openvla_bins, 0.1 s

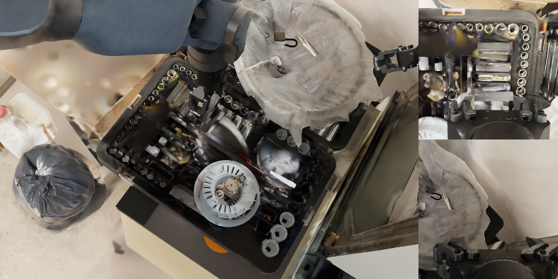R 356 -156 799, 11 -17 98, 96 -23 -15, 103. L 2 -67 927, 1 42 91, 53 -78 35, 66. Camera 870, 15 -33 -93

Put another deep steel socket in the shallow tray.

128 128 128 128 128 128 255 128 129 130 127 128 128 114
